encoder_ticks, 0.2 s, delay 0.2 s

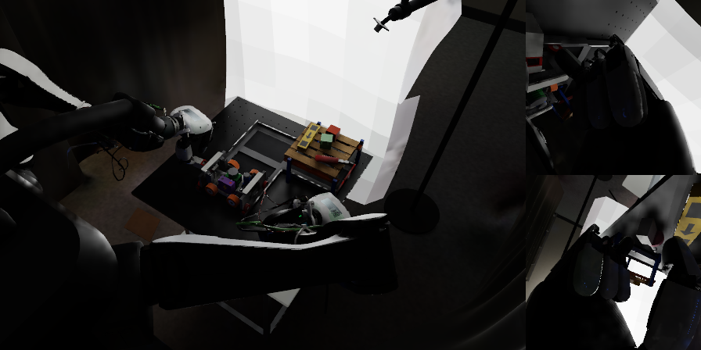R joints -50 -47 32 81 71 -93, 370 -234 47, 41 57 -72, -83 56 -3, 39, tips 36 103 71, 37 39 77, 23 74 6, 39 72 -7, 54 70 -19. L joints 27 -56 34 90 57 -36, 388 128 75, 1 -48 -88, 100 -3 3, 26, tips 36 -100 74, 36 -48 76, 19 -74 13, 34 -73 -1, 49 -73 -14. Camera -164 -429 899, 55 34 -77, 53 -85 0
1482,1513,2413,2971,2853,986,39,36,103,71,37,39,77,23,74,6,39,72,-7,54,70,-19,2358,1412,2429,3077,2698,1644,26,36,-100,74,36,-48,76,19,-74,13,34,-73,-1,49,-73,-14

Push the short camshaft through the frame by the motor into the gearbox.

1484,1498,2419,3016,2883,1004,46,36,103,71,37,39,76,23,74,6,39,72,-7,54,70,-19,2358,1416,2432,3077,2701,1649,32,36,-100,74,36,-48,76,19,-74,13,34,-73,-1,48,-73,-14
